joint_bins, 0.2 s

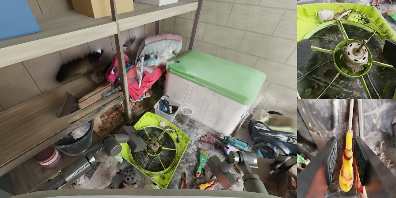R joints 110 -78 -89 -64 11 84 61, 377 -417 41, 0 0 -100, -92 -39 0, 20. L joints -102 -96 135 -77 -13 40 12, 576 9 213, 46 -62 -64, -80 -60 0, 94. Torso joints 200. Base. Camera 58 2 1023, 74 0 -67, 0 -100 1

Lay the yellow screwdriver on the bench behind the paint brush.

128 128 128 130 128 126 128 54 128 128 128 128 128 128 128 255 128 128 128 128
